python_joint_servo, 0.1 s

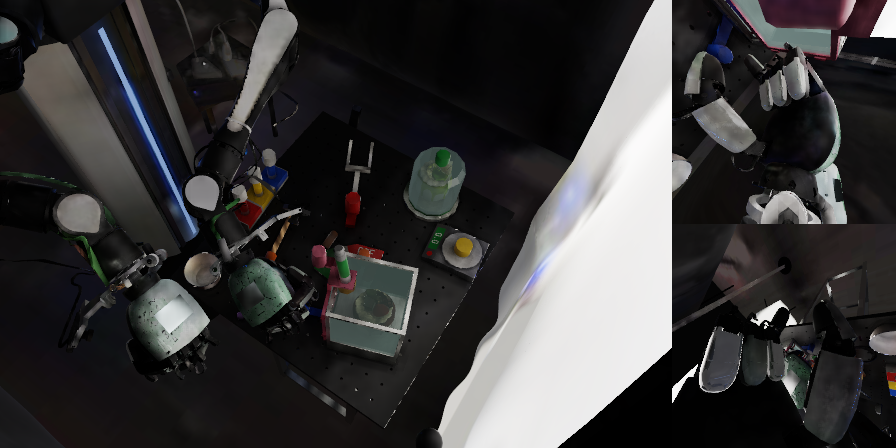R joints -21 -28 38 -71 -39 5, 393 -347 121, 3 21 -98, -99 13 0, 32, tips 40 103 69, 45 44 74, 24 75 5, 38 75 -8, 53 71 -22. L joints 15 -128 96 81 55 21, 480 -154 58, 15 21 -97, 82 -57 0, 33, tips 21 -103 76, 22 -44 77, 16 -73 12, 32 -74 0, 49 -73 -10. Camera 724 -396 902, -28 41 -87, 82 57 0
right.servo_j([-0.367, -0.483, 0.664, -1.234, -0.686, 0.087])
right.gripper.move(0.032)
right.move_thumb(0.040, 0.103, 0.069)
right.move_index(0.045, 0.044, 0.074)
right.move_middle(0.024, 0.075, 0.005)
right.move_ring(0.038, 0.075, -0.008)
right.move_little(0.053, 0.071, -0.022)
left.servo_j([0.264, -2.225, 1.672, 1.416, 0.955, 0.361])
left.gripper.move(0.033)
left.move_thumb(0.021, -0.103, 0.076)
left.move_index(0.022, -0.044, 0.077)
left.move_middle(0.016, -0.073, 0.012)
left.move_ring(0.032, -0.074, 0.000)
left.move_little(0.049, -0.073, -0.010)

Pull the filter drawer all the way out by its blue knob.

right.gripper.move(0.037)
right.move_thumb(0.040, 0.102, 0.069)
right.move_index(0.045, 0.045, 0.074)
left.servo_j([0.262, -2.222, 1.672, 1.415, 0.953, 0.363])
left.gripper.move(0.039)
left.move_thumb(0.021, -0.102, 0.076)
